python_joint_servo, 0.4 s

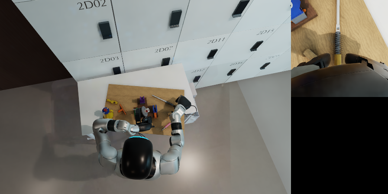R joints -37 -21 13 29 -42 45 16, 393 -207 56, 20 44 -88, 92 -39 2, 26, tips -27 67 135, -26 98 126, -55 42 57. L joints -58 36 -52 -42 96 -70 -31, 272 14 197, 97 18 -18, -7 -52 -85, 56, tips 31 49 129, 35 116 129, 56 43 50. Camera -14 -21 1181, 36 2 -93, 8 -100 1
right.servo_j([-0.641, -0.374, 0.224, 0.511, -0.741, 0.786, 0.286])
right.gripper.move(0.026)
right.move_thumb(-0.027, 0.067, 0.135)
right.move_index(-0.026, 0.098, 0.126)
right.move_middle(-0.055, 0.042, 0.057)
left.servo_j([-1.019, 0.636, -0.906, -0.730, 1.674, -1.218, -0.548])
left.gripper.move(0.056)
left.move_thumb(0.031, 0.049, 0.129)
left.move_index(0.035, 0.116, 0.129)
left.move_middle(0.056, 0.043, 0.050)

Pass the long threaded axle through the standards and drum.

right.servo_j([-0.644, -0.351, 0.216, 0.560, -0.736, 0.759, 0.242])
right.gripper.move(0.027)
left.gripper.move(0.013)
